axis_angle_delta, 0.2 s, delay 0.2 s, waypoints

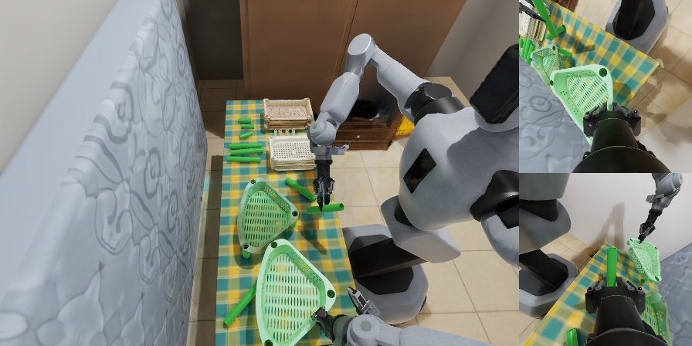R 308 -81 184, 7 76 -64, 86 27 42, 27. L 435 291 169, 19 -30 -93, -52 78 -36, 14. Camera 617 415 1119, -7 -60 -80, -99 12 0

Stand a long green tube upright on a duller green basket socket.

right position: 5.1 -1.8 2.8; rotation: 0.62 0.39 -0.68 27.4; gripper: 0.0
left position: 0.0 0.0 0.0; rotation: -0.77 -0.12 0.63 0.6; gripper: 0.0
